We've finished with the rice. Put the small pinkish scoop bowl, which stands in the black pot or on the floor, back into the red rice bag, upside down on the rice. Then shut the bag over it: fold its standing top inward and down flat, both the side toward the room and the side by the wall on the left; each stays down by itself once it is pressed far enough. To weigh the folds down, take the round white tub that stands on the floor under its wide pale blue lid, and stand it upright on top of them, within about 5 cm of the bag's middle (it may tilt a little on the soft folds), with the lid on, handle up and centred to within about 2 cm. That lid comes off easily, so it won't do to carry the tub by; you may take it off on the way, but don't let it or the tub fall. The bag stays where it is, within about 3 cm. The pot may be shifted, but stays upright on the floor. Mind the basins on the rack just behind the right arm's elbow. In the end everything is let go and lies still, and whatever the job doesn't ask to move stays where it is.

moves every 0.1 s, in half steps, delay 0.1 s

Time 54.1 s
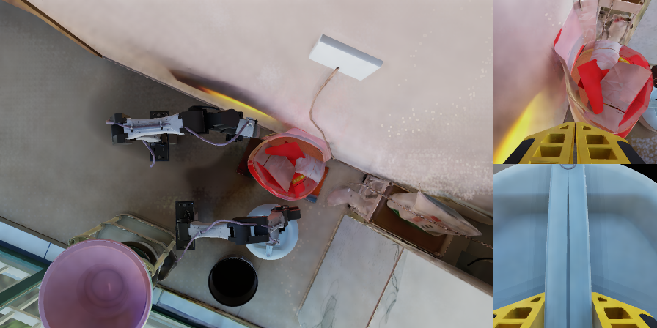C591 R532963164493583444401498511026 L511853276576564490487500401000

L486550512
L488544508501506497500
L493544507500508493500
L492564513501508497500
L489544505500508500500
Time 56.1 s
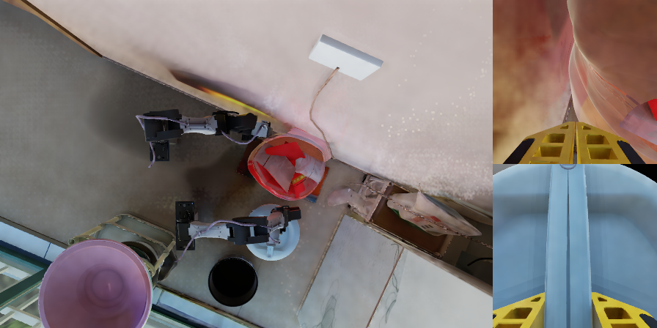C591 R533962164494582443401500511026 L525904277574566489485499401000

R494510502 L554492445500500493500
R494508502 L547496445
R493508500 L540498438
R496508501 L537500431496506498500
R494508499 L528496442495508496500
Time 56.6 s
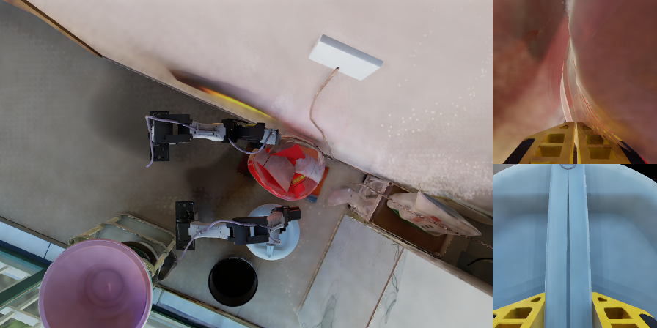C591 R533962164494583444401500511026 L533906270575566493489502401000

R496506501 L521490454495508496500
R497504499 L508476463494510495500
L498466470493510497500
L480448482493508497500
L465424492494508495500
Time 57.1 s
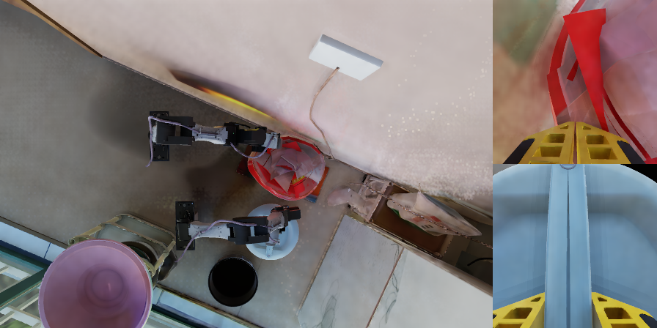C591 R532963164493583444401499511026 L533907268574567493489502401000

L455390502495508489514
L444378507496508491506
L442370508497512492516
L445364502498518490513
L455354492498522487527
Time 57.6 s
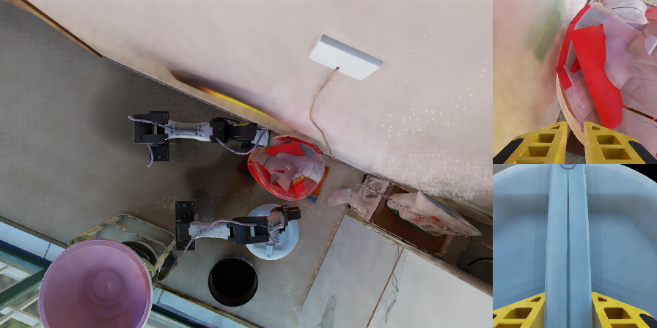C591 R532963164493583444401499511026 L522890270573568490487499401016

L468336486499524481519
L471326483498526480527
L467328484498526480519
L464332483498526480527
L460334481498528480519
